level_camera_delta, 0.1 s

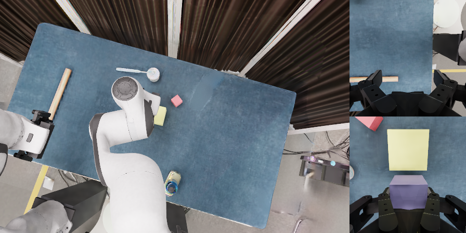R -141 1003 169, -3 100 0, -23 0 -97, 44. L -403 806 47, -2 100 -3, -31 -4 -95, 85. Camera 1107, 0 99 14, 100 0 0

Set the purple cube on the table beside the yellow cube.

R498501502500500497460
